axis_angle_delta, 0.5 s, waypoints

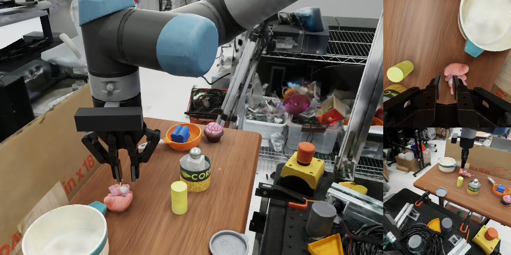R 586 51 94, 1 -1 -100, 92 40 0, 20. Camera 305 454 461, 31 -81 -50, -93 -36 0

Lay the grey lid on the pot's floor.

position: -16.4 3.3 -3.4; rotation: 0.23 0.97 -0.01 0.3; gripper: 2.0
